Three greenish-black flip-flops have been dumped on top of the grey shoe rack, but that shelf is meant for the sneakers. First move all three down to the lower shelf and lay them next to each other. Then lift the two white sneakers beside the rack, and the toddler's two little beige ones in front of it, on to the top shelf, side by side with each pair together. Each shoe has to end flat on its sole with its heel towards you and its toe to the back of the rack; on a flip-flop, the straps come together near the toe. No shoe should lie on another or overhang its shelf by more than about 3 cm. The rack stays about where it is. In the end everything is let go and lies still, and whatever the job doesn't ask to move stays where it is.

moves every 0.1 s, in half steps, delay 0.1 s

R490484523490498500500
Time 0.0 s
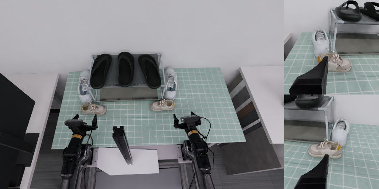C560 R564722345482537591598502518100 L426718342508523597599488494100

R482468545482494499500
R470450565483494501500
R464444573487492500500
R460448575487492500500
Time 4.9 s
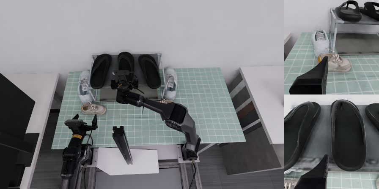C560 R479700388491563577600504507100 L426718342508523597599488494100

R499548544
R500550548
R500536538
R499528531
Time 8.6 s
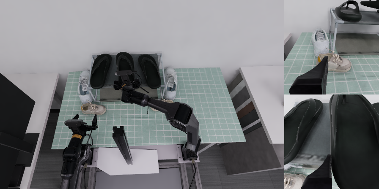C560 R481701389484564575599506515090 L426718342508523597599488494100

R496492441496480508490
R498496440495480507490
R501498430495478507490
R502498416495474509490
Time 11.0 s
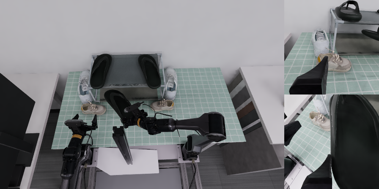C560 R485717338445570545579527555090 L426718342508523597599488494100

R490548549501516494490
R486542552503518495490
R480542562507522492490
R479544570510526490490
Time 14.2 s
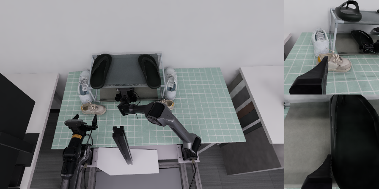C560 R477755397495563577600505503089 L426718342508523597599488494100

R509512505
R509510505
R505506503
R504502502
hold
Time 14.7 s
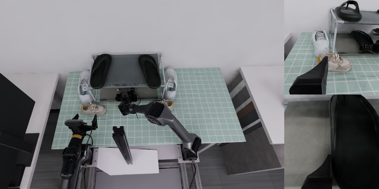C560 R478756398496563577600504502089 L426718342508523597599488494100

hold
hold
R500500500500500500514
R500500500499500498510
R500500500500500500508
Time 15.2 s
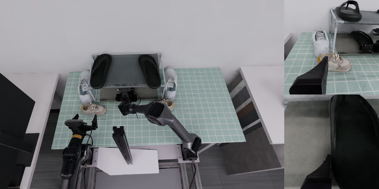C560 R478756398495563577600504503094 L426718342508523597599488494100

hold
hold
R502502499
R502498480 L503490529491500502500
R502496465 L505480555483502501500
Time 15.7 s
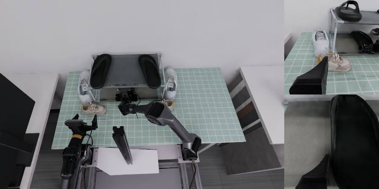C560 R477756398495563578600503503098 L426719342508525596599488494100

R504494466 L504472550488500502500
R501480456 L506462562494500499500
R500468449 L511466571493502501500
R501470456 L509470559
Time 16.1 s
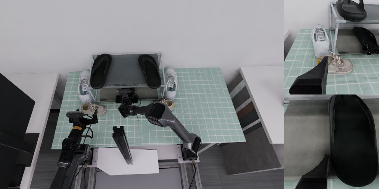C560 R478754393495563577600503503098 L427717350509535593599489495100

R509458457 L510468561496500501500
R520446458496502498500 L511472565493502501500
R524440460 L513472567491502502500
R527434463 L516464572490502503500
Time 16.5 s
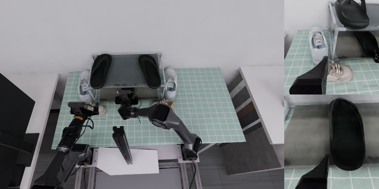C560 R479745387495563578600504502098 L428713360510540591599489494100

R531432468499498496500 L520460573488504504500
R535428470 L523460576485504507500
R527450476 L517474553488504504500
R528450477 L515478554487502506500
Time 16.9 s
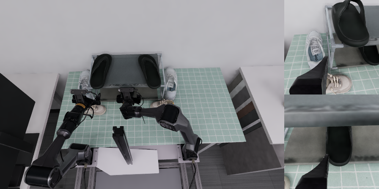C560 R484733384495563578600504503098 L431707372511546588599491492100

R531446475 L517480563484504505500
R536434474 L520472576482504507500
R527450479 L515480557487504506500
R531450481499498496500 L511492530491502502500
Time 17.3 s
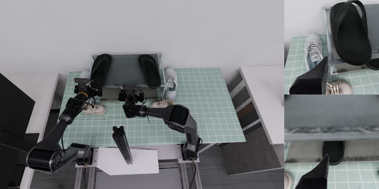C560 R488722381495562578600504503098 L433704383510554583599495491100

R537446478 L508498509
R542436476499496496500 L505502503
R531454481 L505500503
R536458487 L505500503
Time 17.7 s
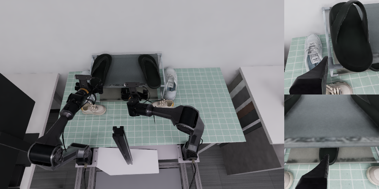C560 R494711379495562579600504503098 L433703385510556582599495491100

R544454488 L505500503
R552444489 L505500503
R543458493499498498500 L504500502
R549462497
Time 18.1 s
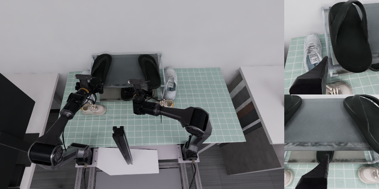C560 R500702378494561579600504505098 L434703385511557582599495490100

R556462499
R562454501500498497500
R547466501
R548468500
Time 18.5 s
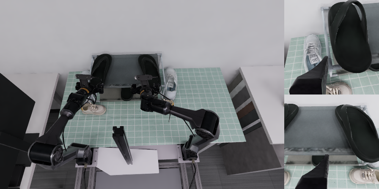C560 R508695378493561579600504505098 L434703385511557582599495490100

R556464499
R566456499500498497500
R547468498
R547470498
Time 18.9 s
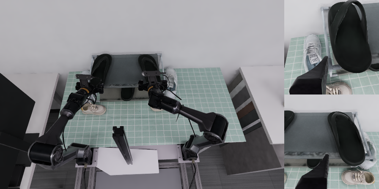C560 R518686379493560580600504506098 L434703385511557582599495490100

R554468497500498497500
R562460497
R549468497502498499500
R539474497
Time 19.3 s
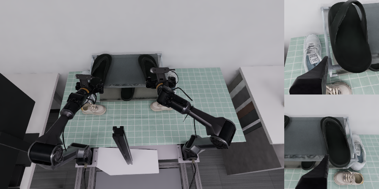C560 R527680379495559581600502505098 L434703385511557582599495490100

R530474496503496500500
R527476496
R522476498
R516480497
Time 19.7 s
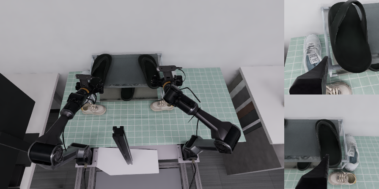C560 R535675378495558581600501505098 L434703385511557582599495490100

R510482500
R507484499503496503500
R507486499
R506486501
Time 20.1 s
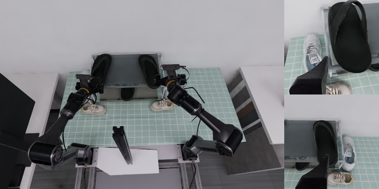C560 R538673378495558581600501505098 L434703385511557582599495490100

R504486499
R498486501503496503500
R493488501504496505500
R491492502503496503500
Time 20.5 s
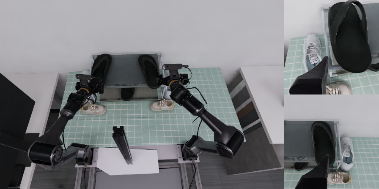C560 R540672378496558581600501505098 L434703385511557582599495490100

R491494502
R491494502
R490494500
R491494502
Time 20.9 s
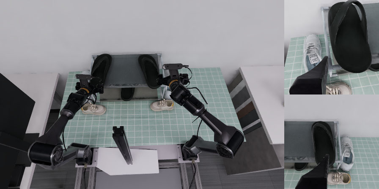C560 R540672378495558581600501505098 L434703385511557582599495490100

R493496501
R496498501
hold
hold
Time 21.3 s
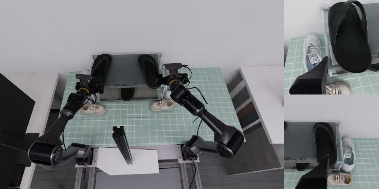C560 R539671378494557582600502506098 L434703385511557582599495490100

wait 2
L504510517500500503500
L510520535499498506500
L512524547
L509522549
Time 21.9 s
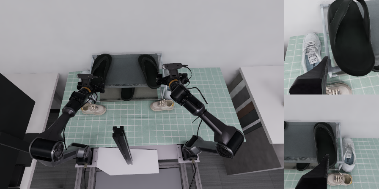C560 R539671378493557582600502506098 L435706388509559580600496492100

L505510535
L505508529
L503508529
L500504523
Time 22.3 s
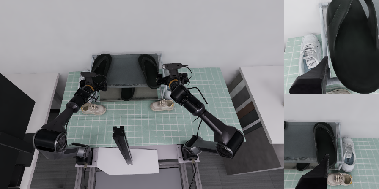C560 R539671378493557582600502506098 L436710393508559580600497492100

L499502518
L498500514
L499498511504502502460
L499496508504502502460
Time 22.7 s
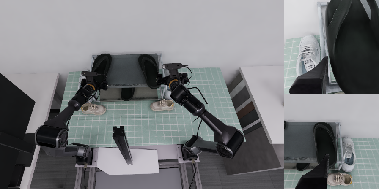C560 R539671378493557582600502506098 L436712396509559581600497491097

L498494507503500500460
L497494505503500500460
L497494505503500500460
L497488503
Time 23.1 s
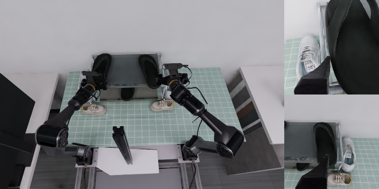C560 R539671378493557582600502506098 L437712396509558581600497491093

L497482500
L499472496
L499466493
L499468493
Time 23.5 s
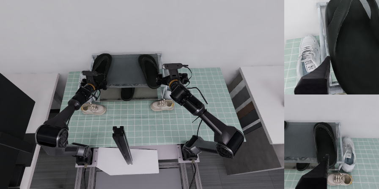C560 R539671378493557582600502506098 L436712396509559580600498491093

L499470496
L499474498507500497490
L500474500507500497490
L500474500507500497490
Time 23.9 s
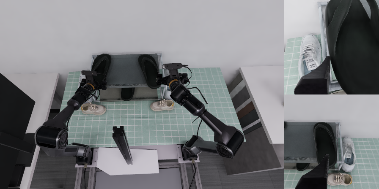C560 R539671378493557582600502506098 L436711395508560579600498491093

L503476500509500498490
L501480502507500499490
L500486503
L501492502
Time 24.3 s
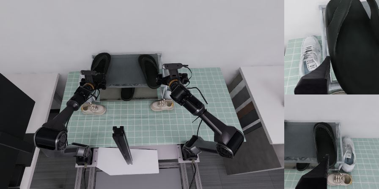C560 R539671378493557582600502506098 L436709395508559581600497492093

L501494502
L501496502
hold
hold
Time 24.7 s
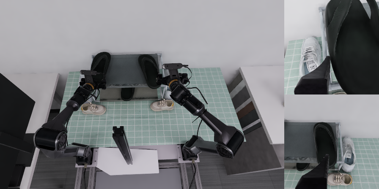C560 R539671378493557582600502506098 L436708395508558581600498491093

hold
hold
L519490479499504498490
L537480457497510497490
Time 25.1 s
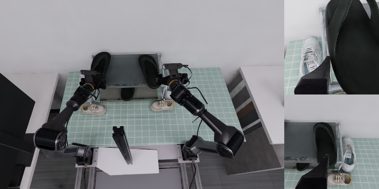C560 R539671378493557582600502506098 L436708395508558581600498491093

L551476439496512498490
L534492450492508499490
L533504445489508499490
L537508437488510502490
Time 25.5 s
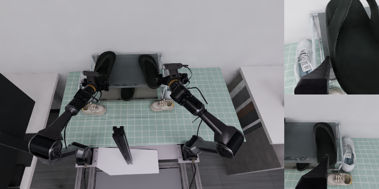C560 R539671378493557582600502506098 L444701388515555582599496484093

L548504426489514499490
L532508444490508500490
L529510443491510502490
L533512435488512502490
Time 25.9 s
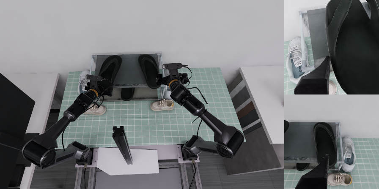C560 R539671378493557582600502506098 L451699379522557579597494478093

L540512425488514502490
L526514446490510503490
L523516443490510503490
L529516433490512503490
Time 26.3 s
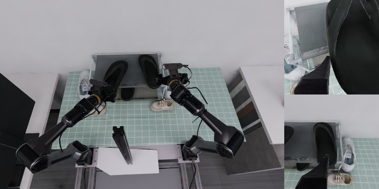C560 R539671378493557582600502506098 L457698370528558576595492471093

L535516423490516503490
L522516444491510505490
L519518444491512505490
L523522436488514504490
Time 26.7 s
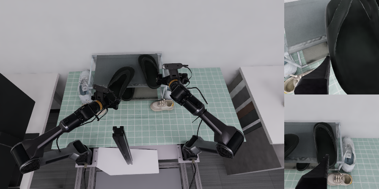C560 R539671378493557582600502506098 L464697359536560571592490462093

L531522424488518504490
L520522445491510505490
L519528447492510506490
L522532441491512508490
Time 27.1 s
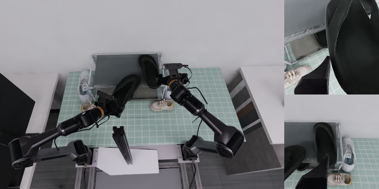C560 R539671378493557582600502506098 L470697349544562565588486454092

L529536431489514509490
L517530451491508508490
L519546467493502511490
L530566476493500513490
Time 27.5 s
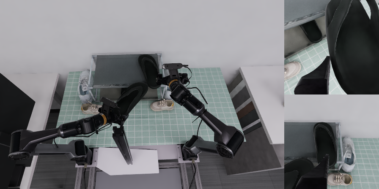C560 R539671378493557582600502506098 L477700338550564558583483448092

L537578476493498516490
L541584500494492518490
L540580524497488515490
L540578540500484516490
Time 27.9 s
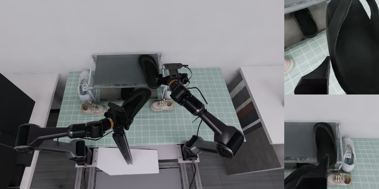C560 R539671378493557582600502506098 L483709336546568557585484450092

L522560531501488514490
L515552542503486513490
L518550557504484512490
L524556568504480512490
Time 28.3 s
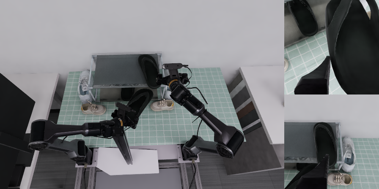C560 R539671378493557582600502506098 L489718341539570559589488456092

L514542550503486510490
L514540553505484509490
L518544560506482511490
L522550572507478512490
